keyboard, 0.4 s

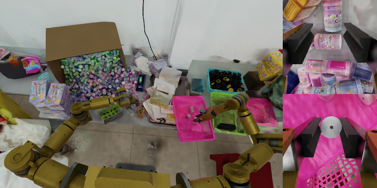R 433 1111 419, -19 97 14, 61 0 80, 26. L -39 1185 552, 19 97 18, -86 25 -44, 42. Camera 1243, 1 87 49, 100 -2 0

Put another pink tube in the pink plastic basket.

R> a1 r1 z13 L> x1
